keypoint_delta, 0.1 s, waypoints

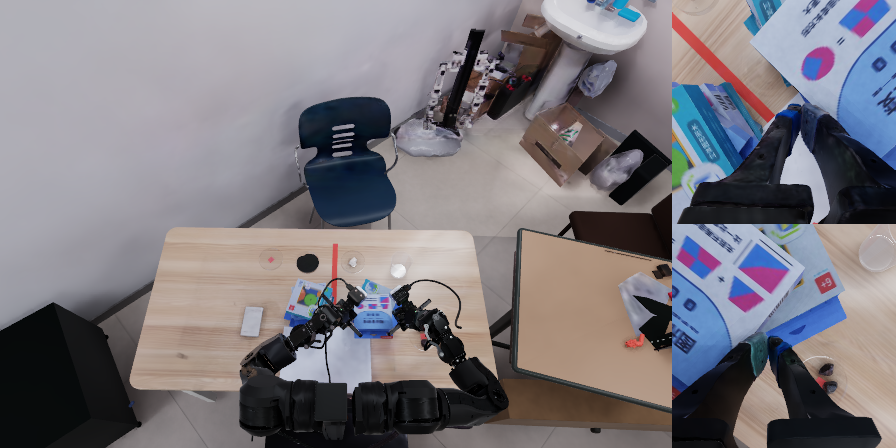R 180 1187 376, -37 84 40, 78 5 62, 0. L 43 1189 377, 35 86 36, 68 3 -73, 0. Camera 1370, 0 86 50, 100 0 0

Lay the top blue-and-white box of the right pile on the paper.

R473496435483493493482495495 L487496423514493499515495500
